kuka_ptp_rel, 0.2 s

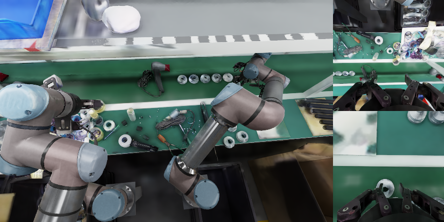R joints 48 -44 65 -110 -90 -41, 659 -627 60, 0 1 -100, 0 100 1, 54. L joints 72 -125 112 -101 -81 -15, 375 271 407, 44 3 -90, 0 100 3, 87. Camera 73 -3 968, 41 -8 -91, -9 -99 5

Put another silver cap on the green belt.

R: PTP_REL {A1 -0.59, A2 -6.57, A3 11.01, A4 -4.44, A5 -0.01, A6 -0.60}
R: GRIP(53.6)
L: GRIP(87.6)
